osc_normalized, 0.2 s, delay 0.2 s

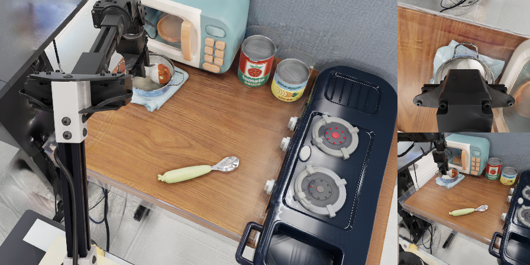R 404 187 46, 1 -2 -100, 97 26 0, 16. Camera 17 -136 615, 46 23 -86, 45 -89 0

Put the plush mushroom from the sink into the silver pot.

[0.000, 0.000, 0.003, 0.000, 0.000, 0.000, 1.00]
